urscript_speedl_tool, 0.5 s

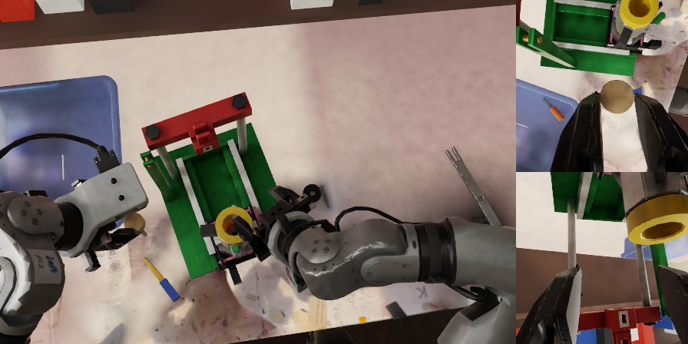R -2 737 164, -45 72 54, -81 -7 -59, 54. L -153 674 129, 44 88 20, 46 -3 -89, 24. Camera 899, 0 96 27, 100 0 0

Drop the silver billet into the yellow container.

speedl(in_tool([0.101, -0.131, -0.006, -0.47, -0.17, -0.36]), a=5) # right
rq_move(84) # right
speedl(in_tool([0.000, 0.000, 0.000, 0.00, 0.00, 0.00]), a=5) # left
rq_move(255) # left
